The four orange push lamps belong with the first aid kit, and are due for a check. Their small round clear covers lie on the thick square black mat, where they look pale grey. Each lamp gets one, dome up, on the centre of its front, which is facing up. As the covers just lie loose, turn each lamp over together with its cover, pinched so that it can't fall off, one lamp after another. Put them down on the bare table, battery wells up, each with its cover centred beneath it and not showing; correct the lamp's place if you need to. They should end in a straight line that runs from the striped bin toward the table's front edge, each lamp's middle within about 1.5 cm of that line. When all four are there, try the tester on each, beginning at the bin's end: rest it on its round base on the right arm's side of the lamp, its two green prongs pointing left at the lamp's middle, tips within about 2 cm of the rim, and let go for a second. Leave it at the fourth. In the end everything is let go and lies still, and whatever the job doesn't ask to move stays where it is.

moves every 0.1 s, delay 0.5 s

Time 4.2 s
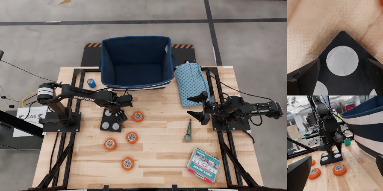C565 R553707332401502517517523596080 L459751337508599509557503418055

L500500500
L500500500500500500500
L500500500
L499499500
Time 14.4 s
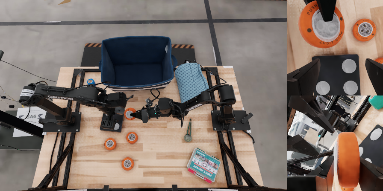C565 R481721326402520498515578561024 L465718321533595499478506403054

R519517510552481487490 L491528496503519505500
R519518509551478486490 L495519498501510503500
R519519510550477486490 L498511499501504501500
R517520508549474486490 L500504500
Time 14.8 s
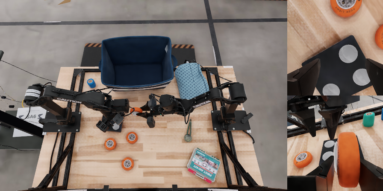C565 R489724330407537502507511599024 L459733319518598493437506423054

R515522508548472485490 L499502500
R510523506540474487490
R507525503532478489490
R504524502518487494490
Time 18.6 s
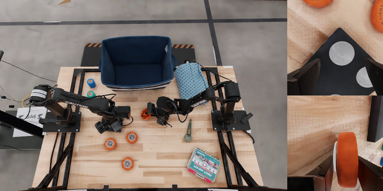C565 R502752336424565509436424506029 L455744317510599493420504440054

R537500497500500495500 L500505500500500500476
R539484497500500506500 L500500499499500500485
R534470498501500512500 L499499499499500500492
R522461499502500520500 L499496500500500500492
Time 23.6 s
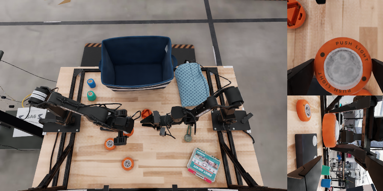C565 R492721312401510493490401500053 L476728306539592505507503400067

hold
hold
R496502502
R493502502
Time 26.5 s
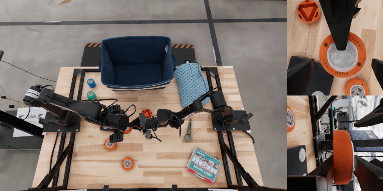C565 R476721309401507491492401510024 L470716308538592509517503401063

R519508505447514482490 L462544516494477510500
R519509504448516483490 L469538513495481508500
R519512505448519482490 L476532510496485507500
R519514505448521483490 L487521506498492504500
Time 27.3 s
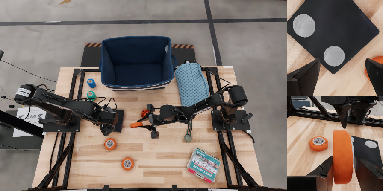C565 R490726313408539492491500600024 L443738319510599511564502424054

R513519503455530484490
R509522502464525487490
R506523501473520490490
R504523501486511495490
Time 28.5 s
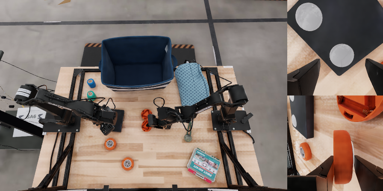C565 R503748316425565491565576505024 L441742320508599510568502427054

R500505500 L500504500
R500511498 L500508500
R499509499 L499515499
R499506499 L500520498
R500502499 L500520499
R500502500 L500516500
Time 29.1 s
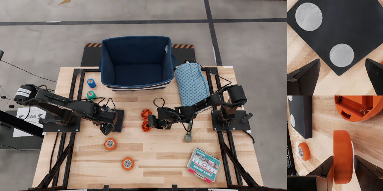C565 R503749316425565491565576505024 L441743320507599510568502427054

R501502501500500499514 L499510500500499500477
R501502501500500499506 L500506499500500500477
L500503500500500500485
L499501500500500500492
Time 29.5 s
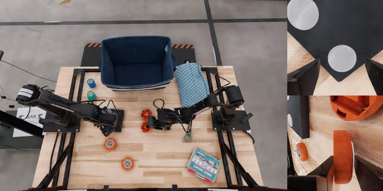C565 R503751315424565491565576505024 L441749320507599510568502426054

R504502500501500492524 L499498501500500500492
R509505500501500483524 L499494501500500500492
R524502502501500487515 L504487494500504500490
R537499504500500496500 L508481489501508500490
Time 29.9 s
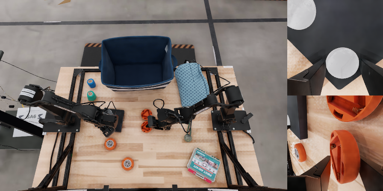C565 R503752315425566491566575505031 L441752320508599510568502427040

R537483504500500506500 L517483474501518500490
R533470503499500511500 L524489464501525500490
R522460503498500520500 L529494456501531500490
R513458501497500526500 L530497453500533500490
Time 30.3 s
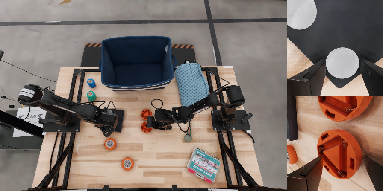C565 R506753316434575491575566506052 L441751319508599510568502426040

R505473500498500518500 L531498452500534500490
R502491500500500506500 L532497451501534500490
L532497451501535500490
L532497452501535500490
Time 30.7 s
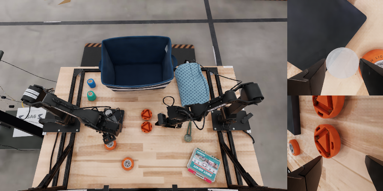C565 R520745317428569491569573505053 L448746308510599508546503411040

L530498453500533500490
L530498454500532499490
L522501465501524499490
L515502476501517500490
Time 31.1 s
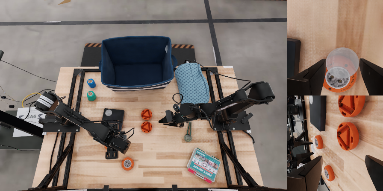C565 R522736317416553490553585504053 L460745289512599503500503400040

L507504489500508500490
L503503496
L499503499
hold
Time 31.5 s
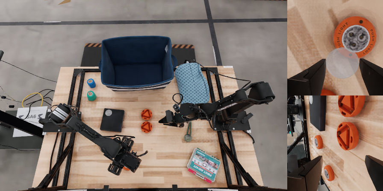C565 R522736317416553490553585504053 L472745271511599498456503410040

hold
hold
hold
hold
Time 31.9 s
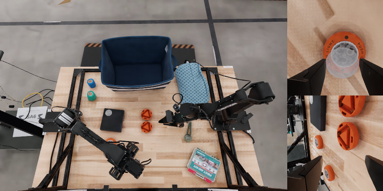C565 R522736317416553490553585504053 L474747266511599497447503415040

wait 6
L500503500
L499507499
L498512497
L497515496
L499511497500500500540
L500507499501500500540
L500503500500500500531
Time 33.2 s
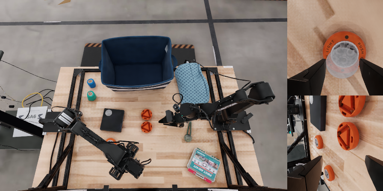C565 R522736317416553490553585504053 L474748266511599497447503415040

L500500500500500500511
L500502500498500498500
L501502499496500495500
L502507499493500489500
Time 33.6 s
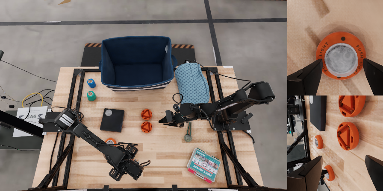C565 R522736317416553490553585504053 L473752265511599497447503415058

L503509498490501484500
L502508499491501485500
L501506499492500488500
L501503499495500493478
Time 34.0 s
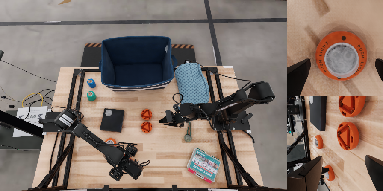C565 R522736317416553490553585504053 L473753265513599496447503415079

L501501500498500497478
L501495499500500500486
L500493499501500500490
R497498499 L501481502500499500490
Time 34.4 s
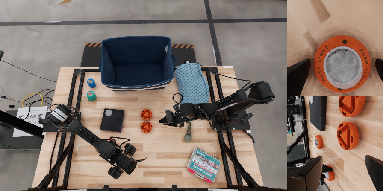C565 R522736317416553490553585504053 L474756265530594484447502415079

R496498499499500502500 L500472505500497500490
R485493495499499507500 L500466518500490500490
R476489492499498511500 L500466530500483500490
R465483488498498516500 L500466543500477499490
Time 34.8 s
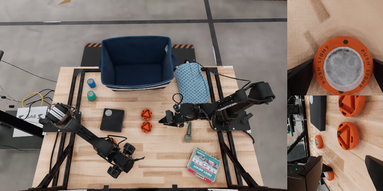C565 R522736317416553490553585504053 L474756265534592482448502415067

R459480486497498519500 L499468549500473500490
R456478485497498520500 L499469552500472500490
R456478485497497520500 L500469552500472500490
R461481486498497518500 L500471546500475499490
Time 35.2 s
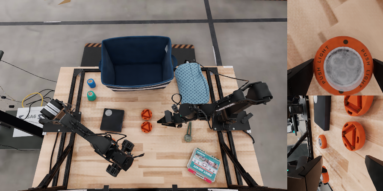C565 R518734316413548489548588504053 L474745269535592485455503411067

R466483489498498516500 L499473542500477500490
R477489493499499510500 L499483527500485500490
R487494496499500506500 L500490516500491500490
R495499498 L501496505500497500490
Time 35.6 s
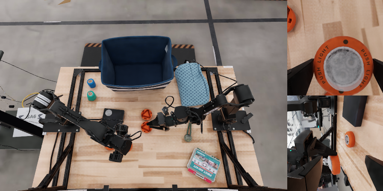C565 R501727310404524485524597502053 L474732289539592499491503400067

L501498501
hold
hold
hold
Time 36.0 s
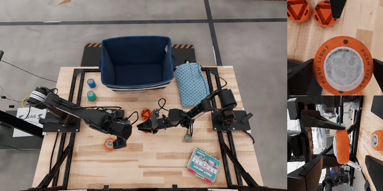C565 R489721306402505482505600500053 L474723303538592510518504402067

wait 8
R495499499
R491499498
R482498497
R475497496
R475497495
R478498496
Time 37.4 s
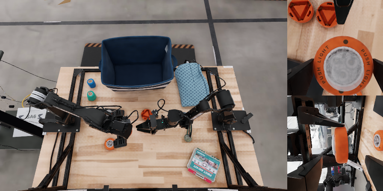C565 R487721306402504482504600500053 L475722304538592511519504402067

R486499498500500500461
R492499499500500500461
R497500499500500500473
R499500500500500500490
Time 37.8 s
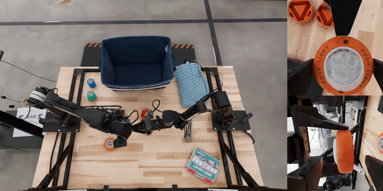C565 R480721305402504482504600500053 L475722304538592511519504402067

R500499499500499500490
R500498500500500500490
R500500500 L499499500500500499514
L499498500500500499513
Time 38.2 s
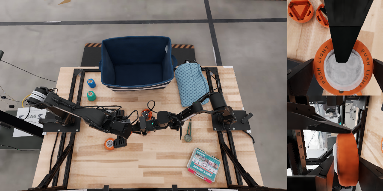C565 R475721304402504482505600500024 L474723303538592511519504402067

R501499500504500500490 L494487499500500500510
R502499499507499500490 L489477499
R507501498522498499490 L482476505499497501475
R511504496535496498490 L477484511499495503475
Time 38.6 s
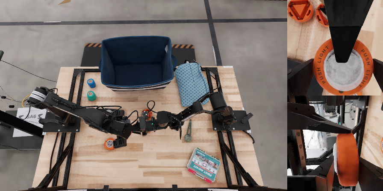C565 R475721304402505482505600500024 L474723303538592511519504402068

R515504496548494499490 L475504524498491505484
R518505495554492499490 L473521533497489507500
R519506494556490500490 L472533539496487509500
R519508494556488499490 L472534540496487509500
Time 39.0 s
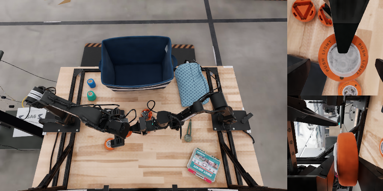C565 R476721304402507482505600508024 L471717304538592511519504402075

R519509494555485500490 L471535540496487509500
R518510495555483500490 L472534540496487508500
R518513495554481501490 L473533537496488508500
R518513495553479501490 L476532536496488507500
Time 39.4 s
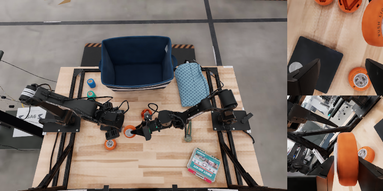C565 R482722302405522480502574568024 L461719314529595513532503405054

R519514495553476501490 L483526525497492505500
R519515495552474501490 L489520515498495503500
R518517494550472501490 L495512505
R517519496549471501490 L499505501
